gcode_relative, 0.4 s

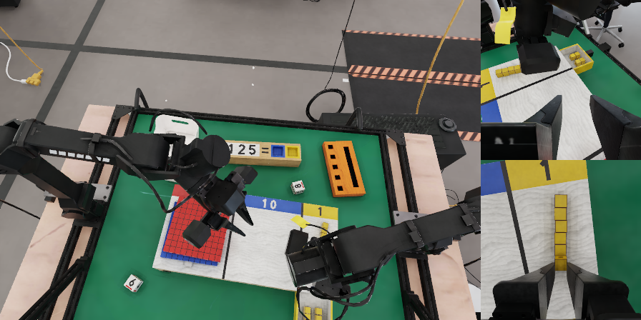R -75 -178 116, 16 -4 -99, -21 -98 1, 13. L -58 15 243, -43 -70 -56, -86 51 1, 23. Camera -198 21 824, 45 3 -89, 9 -100 2

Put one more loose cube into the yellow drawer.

T1 G91 G1 X-32.2 Y4.4 Z27.0 A0.0 B0.0 C0.0 S0.0
T2 G91 G1 X0.0 Y0.0 Z0.0 A0.0 B0.0 C0.0 S24.2
